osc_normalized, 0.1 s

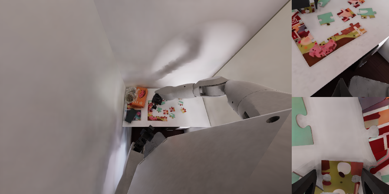R 422 -330 12, -1 -1 -100, 87 49 -2, 54. L 238 -92 136, 20 -75 -63, -97 -25 -1, 0. Base. Head -38 65. Camera 183 7 983, 34 -27 -90, -62 -79 0

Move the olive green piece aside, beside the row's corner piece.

[0.002, 0.001, 0.001, 0.003, -0.004, -0.001, -0.02, 0.000, 0.000, 0.000, 0.000, 0.000, 0.000, 1.00, 0.000, 0.000, 0.000, 0.000, 0.000]
